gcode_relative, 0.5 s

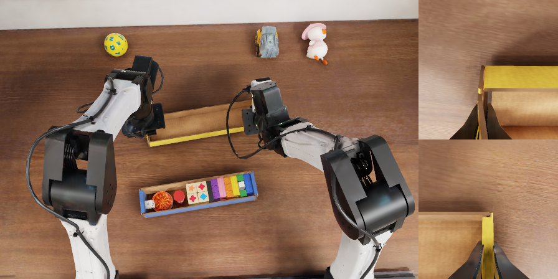R 450 -111 26, 62 9 -78, 15 -99 1, 9. L 399 178 28, 0 2 -100, 16 -99 -2, 5. Camera 33 30 896, 37 -1 -93, -3 -100 0

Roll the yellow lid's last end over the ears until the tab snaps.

T1 G91 G1 X0.0 Y0.0 Z0.0 A0.0 B0.0 C0.0 S0.5
T2 G91 G1 X-0.7 Y-0.7 Z-0.2 A0.1 B0.1 C0.2 S31.4
